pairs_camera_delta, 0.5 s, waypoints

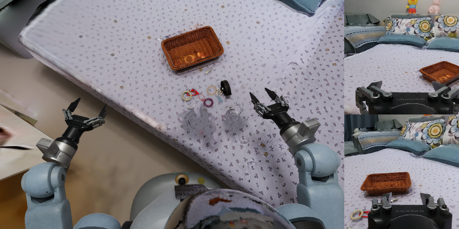R 327 -86 745, -29 -73 61, 95 -28 11, 62. L -286 -51 718, 25 -80 55, 97 23 -11, 104. Camera 926, 0 -33 -94

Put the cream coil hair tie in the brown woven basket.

R: position x=-166 y=-7 z=+106 rotation rx=-24.0 ry=+7.2 rz=+1.1 grip=-36
